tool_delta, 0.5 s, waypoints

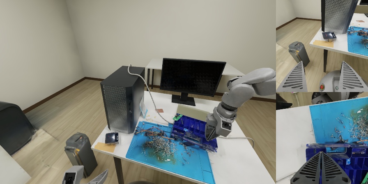R 396 538 419, 0 99 10, -90 -5 43, 1. L -209 574 261, -2 65 76, 100 1 2, 119. Base. Camera 641, 0 50 87, 100 0 0

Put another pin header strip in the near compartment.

R492490504500500500499 L500500500500500500500 B500500500
